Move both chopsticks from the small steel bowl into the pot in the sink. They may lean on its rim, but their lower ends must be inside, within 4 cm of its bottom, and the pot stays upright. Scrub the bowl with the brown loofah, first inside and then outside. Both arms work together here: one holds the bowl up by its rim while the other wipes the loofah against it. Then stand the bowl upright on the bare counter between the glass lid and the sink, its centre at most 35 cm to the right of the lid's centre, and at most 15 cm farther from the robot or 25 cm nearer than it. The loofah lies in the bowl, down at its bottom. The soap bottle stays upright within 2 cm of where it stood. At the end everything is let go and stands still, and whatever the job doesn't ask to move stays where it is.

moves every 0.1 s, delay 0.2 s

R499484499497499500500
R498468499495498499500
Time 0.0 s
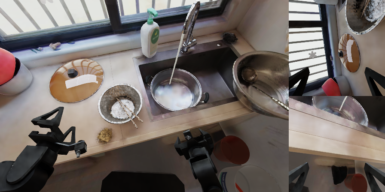C562 R549652280502562579589463527099e584668192 L434601283506536593498593464099e355598222

R497440504499498498500
R498435499496494493500e632295619
R500438491488494490464e592269610
R502434488482498492464e551267589
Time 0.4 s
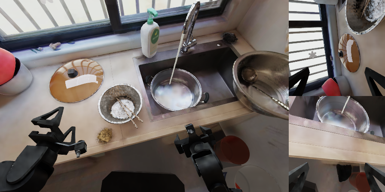C562 R544638282496566575590469532099e598648211 L434601283506536593498593464099e355598222

R499434488477502490477e516273575
R498434492474505488500e491290556
R490447495474506488500e472328544
R483457501478507488500e460365536
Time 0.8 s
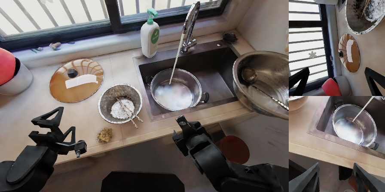C562 R534625281485575564584475548061e611608236 L434601283506536593498593464099e355598222

R471468509483504490500e452406533
R475480515495501494500
R477500511493500498500
R475505508490500498500
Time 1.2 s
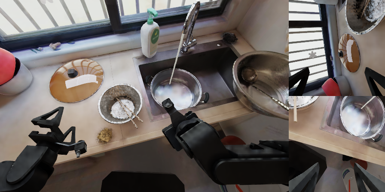C562 R523611281495591542583481553062e599567251 L434601283506536593498593464099e355598222

R461502510490498499500e462487523
R471500509494498500500e472484513
R477496512496500500500
R473499511492500499500
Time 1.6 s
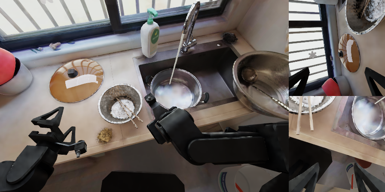C562 R513614281495596529582487556062e589564258 L434601283506536593498593464099e355598222

R463501510491498499500
R470501508493498500500e471488510
R479500509494500501500e479485503
R485496512498501499500
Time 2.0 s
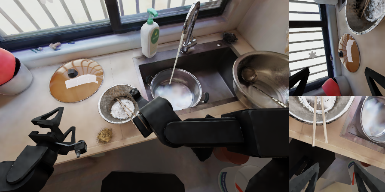C562 R503614283496598517580493560062e578561263 L434601283506536593498593464099e355598222

R482498509497500500500
R484501505496499499500
R488500506497500500500e485484499
R490501506498500500500e486481497
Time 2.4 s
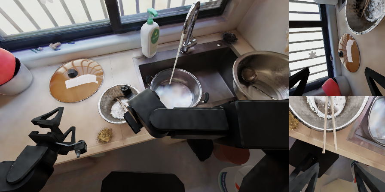C562 R496614286496599511580497561062e572557265 L434601283506536593498593464099e355598222

R494497509501500498500
R492498507
R492501505498500500500e488486497
R492501503e487483496
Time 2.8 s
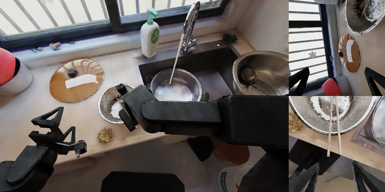C562 R492614287495600508579499561062e567553265 L434601283506536593498593464099e355598222

R497497508
R498497506
R500501504
R500500503
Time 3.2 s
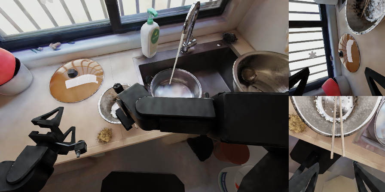C562 R490614287495600505579500562062e564550264 L434601283506536593498593464099e355598222

R500500503
R500500503
R500500503
hold
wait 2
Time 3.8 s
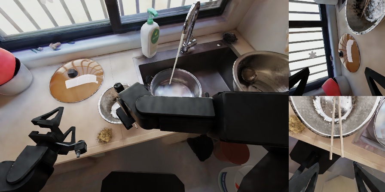C562 R490614287496600505579500561062e564550264 L434601283506536593498593464099e355598222

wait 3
R499509501
R498519502
R498527502
R499531500
R500520500e495507504
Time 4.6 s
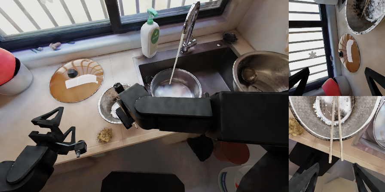C562 R489619289495600507579500562062e563551265 L434601283506536593498593464099e355598222

R499517500e495505503
R500516501
R499516501
R500513499
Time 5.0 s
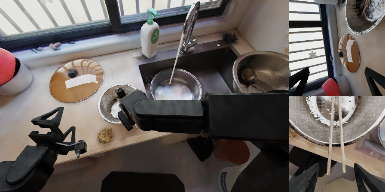C562 R489625289495600507579500561062e561554267 L434601283506536593498593464099e355598222

R500512499
R500510500
R501513499
R500513498
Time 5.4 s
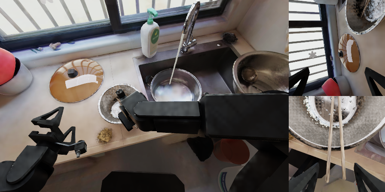C562 R489629290495600506579500561062e561556268 L434601283506536593498593464099e355598222

R500512498
R500512498
R500510498
R500507498
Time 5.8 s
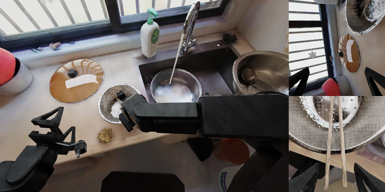C562 R489632290495600506579500562062e560558269 L434601283506536593498593464099e355598222

R500504499
R500504499
R500504499
R500503499
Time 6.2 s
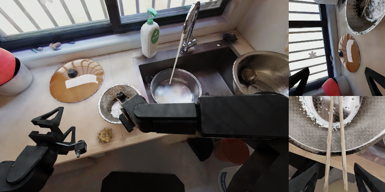C562 R489633290495600506579500562062e560559269 L434601283506536593498593464099e355598222

hold
hold
hold
R500500500499500500460
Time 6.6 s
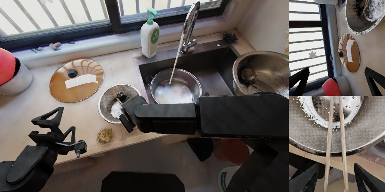C562 R489634289495600506579500562062e560560269 L434601283506536593498593464099e355598222

R500500500499500500460
R500500500500500500460
R500500499500500500471
R500500499499500500488
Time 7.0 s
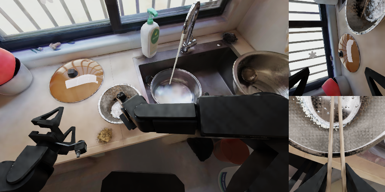C562 R489634290495600506579500561012e560560269 L434601283506536593498593464099e355598222

R500500499499500500489
R500500500500500500489
R500500500500500500489
R500487499
R500474499
R499461501 L500500500500500500488
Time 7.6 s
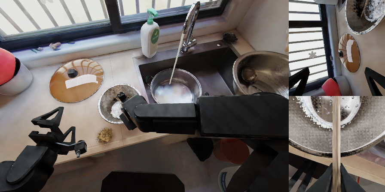C562 R489634289496600504579500561011e560558269 L434601283506536593498593464099e355598222

R498453505503500502490 L500500500500500500488
R499456505502501502490 L500500500500500500494e499492498
R506459507502502501490 L501502500498498498500e501493504
R512459511502503501490 L501504499496495498500
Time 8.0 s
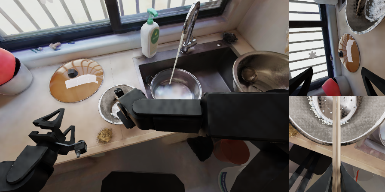C562 R489620288497600503578500562011e561551266 L434601283506537593499593463087e356598222

R516458513502504502490 L504506499495496496500
R525473518502506503490 L511507499494497494500
R532490521502506502490 L509509499493495493500e505484517
R538501522500507501490 L511508499493495493500e504462516
